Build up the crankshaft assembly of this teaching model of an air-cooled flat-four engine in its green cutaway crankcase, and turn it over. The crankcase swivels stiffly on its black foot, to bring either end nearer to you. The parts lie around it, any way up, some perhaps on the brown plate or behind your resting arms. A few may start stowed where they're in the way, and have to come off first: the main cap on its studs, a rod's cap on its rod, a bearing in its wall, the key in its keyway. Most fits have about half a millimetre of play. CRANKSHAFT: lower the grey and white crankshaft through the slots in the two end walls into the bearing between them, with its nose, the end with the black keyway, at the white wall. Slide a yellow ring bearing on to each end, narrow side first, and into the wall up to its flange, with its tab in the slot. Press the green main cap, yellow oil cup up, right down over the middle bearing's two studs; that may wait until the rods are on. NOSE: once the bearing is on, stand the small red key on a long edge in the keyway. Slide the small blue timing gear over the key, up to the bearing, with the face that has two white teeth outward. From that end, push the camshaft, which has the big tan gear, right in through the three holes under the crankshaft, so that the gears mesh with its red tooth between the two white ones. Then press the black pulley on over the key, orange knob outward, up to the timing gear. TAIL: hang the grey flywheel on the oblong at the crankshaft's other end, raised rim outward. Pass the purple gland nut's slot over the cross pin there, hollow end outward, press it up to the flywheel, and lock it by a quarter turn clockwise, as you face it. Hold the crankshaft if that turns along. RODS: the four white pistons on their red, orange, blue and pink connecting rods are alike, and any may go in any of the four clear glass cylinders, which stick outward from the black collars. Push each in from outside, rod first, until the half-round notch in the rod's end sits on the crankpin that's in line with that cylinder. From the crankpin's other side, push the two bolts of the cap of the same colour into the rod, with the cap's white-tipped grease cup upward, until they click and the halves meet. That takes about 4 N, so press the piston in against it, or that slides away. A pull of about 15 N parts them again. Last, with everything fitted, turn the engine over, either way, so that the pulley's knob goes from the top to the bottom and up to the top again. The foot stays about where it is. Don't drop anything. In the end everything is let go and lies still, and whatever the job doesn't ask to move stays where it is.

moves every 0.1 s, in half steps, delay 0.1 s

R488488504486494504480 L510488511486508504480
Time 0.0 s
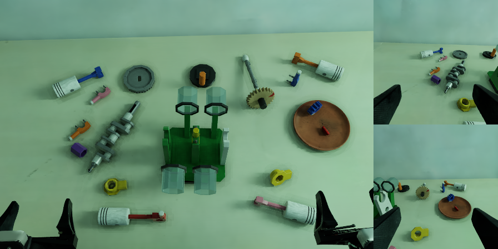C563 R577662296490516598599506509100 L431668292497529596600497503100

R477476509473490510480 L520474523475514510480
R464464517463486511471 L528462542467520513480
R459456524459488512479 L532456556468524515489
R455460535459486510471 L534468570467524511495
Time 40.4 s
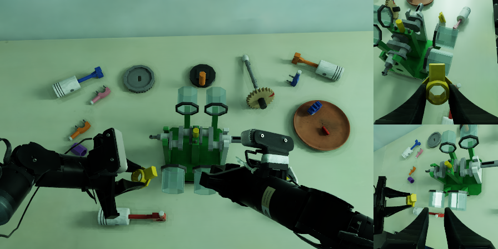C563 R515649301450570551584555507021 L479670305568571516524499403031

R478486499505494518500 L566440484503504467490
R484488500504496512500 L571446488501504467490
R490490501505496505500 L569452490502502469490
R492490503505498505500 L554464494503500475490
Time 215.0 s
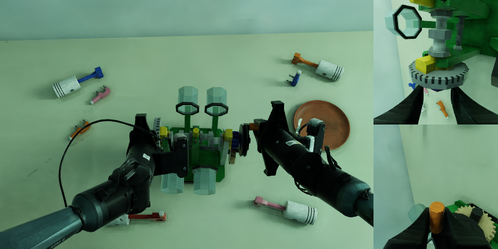C563 R542680339477565573498575433018 L480679329498573568501568427039

R499494478 L491500493
R499494478 L493500493
R499496476 L493502495
R499498478 L493502497
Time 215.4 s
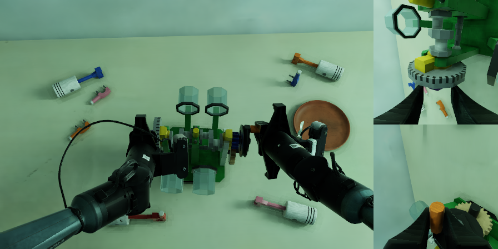C563 R542679337477564573498575434018 L480679328498573568501568427039

R500500484 L494502499
R498502488 L494502499
R499504490 L496502501
R499504492
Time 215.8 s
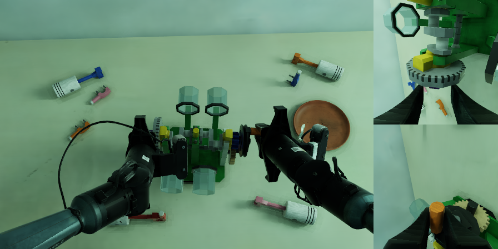C563 R542678335476564573498575434018 L479679328497574568501568426039

R499504492
R499504492
R501504492
R501504492
R497502492
R493500495502498500490
R494500489
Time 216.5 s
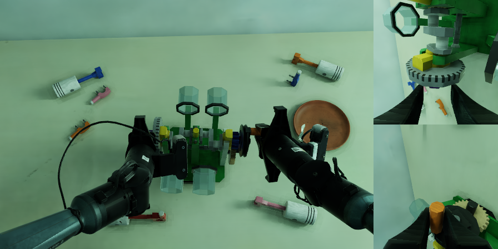C563 R542678335476564573498575434018 L479679328497574568501568426039

R495502480
R494504475
R494506475
R495506479
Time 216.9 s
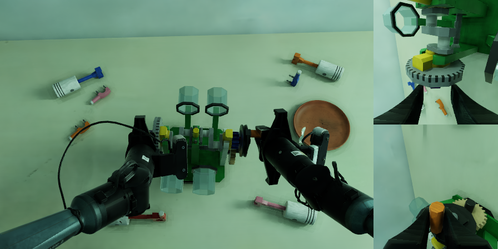C563 R542678333477563574498576435018 L479679328497574568501568426039

R495508479
R495512477
R495512479
R494510485
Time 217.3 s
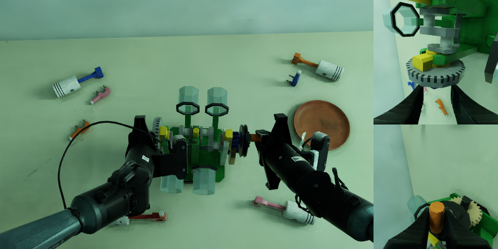C563 R542678331476563574498576435018 L479679328497574568501568426039

R495508491
R495508493
R495508493
R495508493
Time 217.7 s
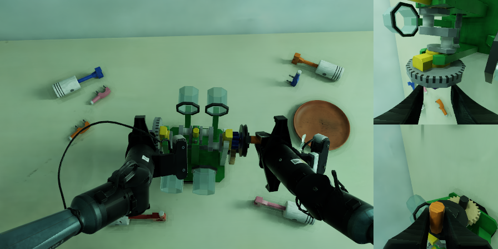C563 R542678330476563574498576435018 L479679328497574568501568426039

R495508493
R495508493
R495508493
R498496502500500502490
R500486514502500502490
R499486518
R497486521
R498486527
R497488523
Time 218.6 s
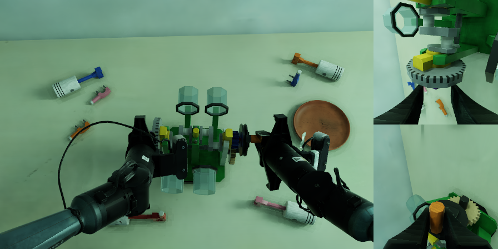C563 R542678331475563573499576435018 L479679328497574568501568426039

R497488519
R496490515
R498490514505504503490
R498490512503504504490
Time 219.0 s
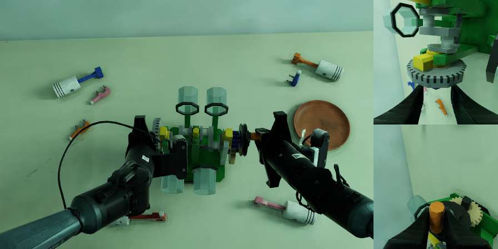C563 R542678332475563573500576435018 L479679328497574568501568426039

R497490510
R495490511
R497490510
R497490510
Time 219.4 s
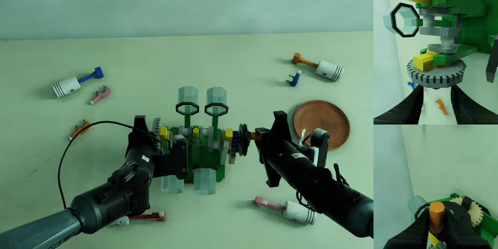C563 R542678332475563573499576435018 L479679328497574568501568426039

R497490510
R498490516
R497490519
R497490521
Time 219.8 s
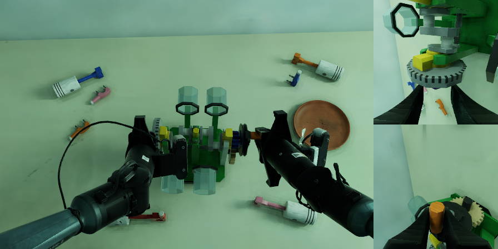C563 R542678333475563574499576435018 L479679328497574568501568426039

R499492520
R498492516
R498490512
R497490508
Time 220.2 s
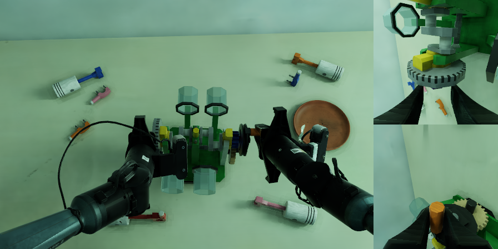C563 R542678335476563574499576435018 L479679328497574568501568426039

R497490508
R497490507
R497490507
R497490507
R497492505
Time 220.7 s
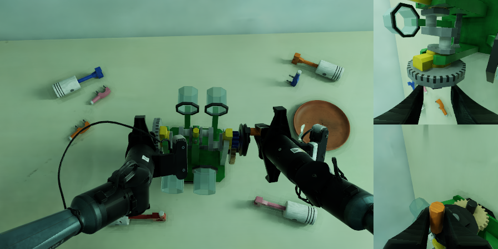C563 R542678335476563574499576435018 L479679328497574568501568426039

R497492505
R496492503
R496492503
R498492502
R498494502
R498494502
R498494502
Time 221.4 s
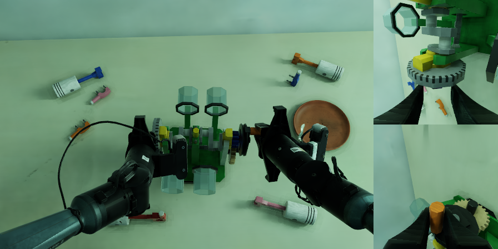C563 R542678335476563574498576435018 L479679328497574568501568426039

R498494502
R500494502
R502496502
R502496502
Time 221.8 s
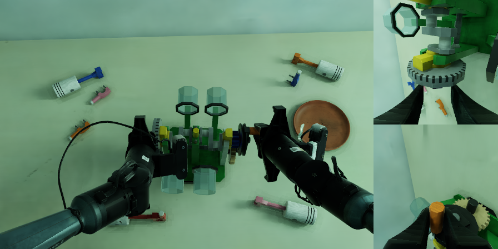C563 R541678335475563573498575434018 L479679328497574568501568426039

R502496502
R502496502
R500496502
R500496502
R502496502
R502496502
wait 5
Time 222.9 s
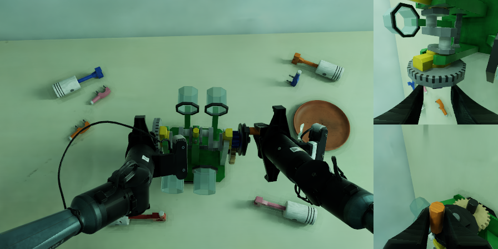C563 R541678335475563573498575434018 L479679328497574568501568426039

R500498502502500500515
R500498502502500500515
R502498502502500500511
R501506496
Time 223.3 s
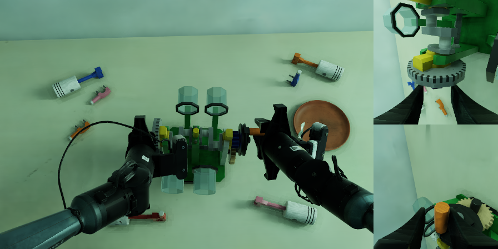C563 R541676336475562575497576436031 L479679328497574568501568426039

R501508496
R501508496
R516508496 L498478498500494502480
R530506498 L495456497501488504480
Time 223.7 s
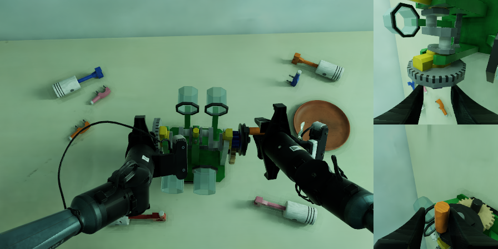C563 R541676336475562575498577436031 L479679328497574568501568426034

R550508495496500501500 L492430503499476508471
R559512489494502501500 L491416505497468510480
R543512490494500501500 L492438503497476507494
R545522475488504498500 L523468489489488506500
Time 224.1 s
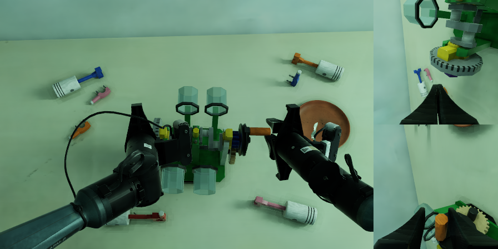C563 R549677336476562574497576435031 L478668330485573567509568428000

R553530462479506497500 L555488478480498505500
R555532460477508497500 L565494474480502503500
R555534450473510498500 L571504472482508501500
R556534443473512496500 L574514469484512498500
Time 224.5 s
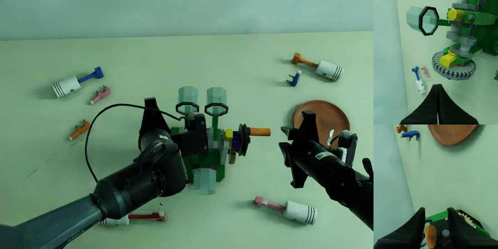C563 R557679331478568570495571430031 L485665328481577561510563423000

R556536439471514496500 L576518469486516498500
R557538433469516496500 L580522464488518498500
R554540427469514496500 L581524462488518498500
R550538426470514500500 L578524465489518495500
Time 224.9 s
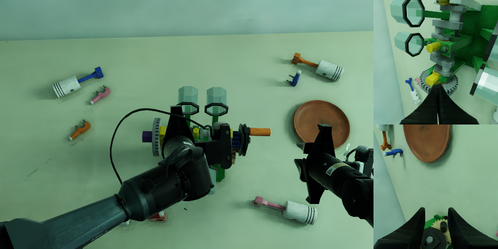C563 R566683322484577562491562422031 L497668323487582556505557418000

R541538421470512502520 L575524461489518495500
R534538416468510505520 L577526459489520495500
R528536417469510507509 L575524459489520495500
R520536414469510509500 L575528457489520495500
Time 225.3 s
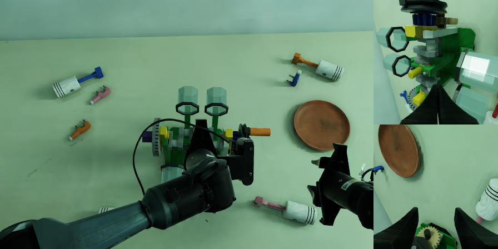C563 R573688311487585552485550415050 L508672317492585552498552415000

R512534417471508510500 L571528459491518493500
R505532424473508510500 L565526462491516493500
R503528437477506509500 L556522468493514493500
R497528454483504509500 L543522476495512495500
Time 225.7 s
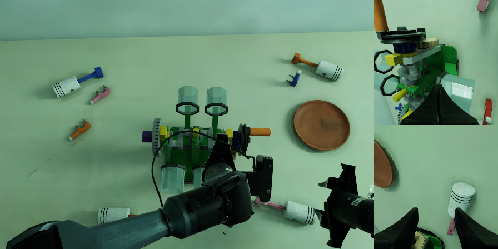C563 R575692299486590541479538410051 L517677311496588548493547412000

R495530466487502508500 L532524483497510494500
R492528475489502506500 L527524488497508494500
R493524479491502505500 L521522489497506496500
R495524482491504505500 L516522488
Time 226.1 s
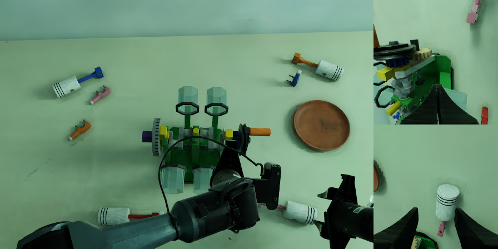C563 R575695295484592536477533408051 L521680309500589547490546412000

R494522485491504505500 L514522488
R496522484493504505500 L514522488497504496500
R496524484492502503500 L514522488497506496500
R496520486492502503500 L513516490497506496500
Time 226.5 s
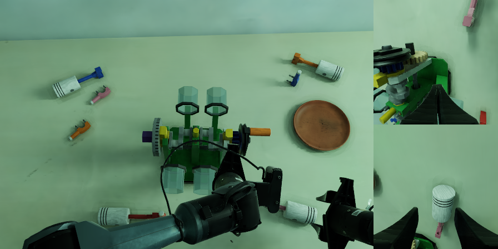C563 R575697293483592535476531408051 L522683308500589546490546412000

R497514490492502503500 L511510490
R497510490494502503500 L509506493
R497510492494502503500 L509506493
R497510492494502503500 L509506493
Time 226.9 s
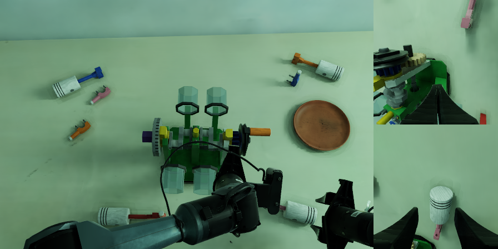C563 R575698293483592535476530408051 L523684308501589546489545412000

R497510492494502503500 L507506493
R497508492 L505506493
R499506494 L503504495
hold
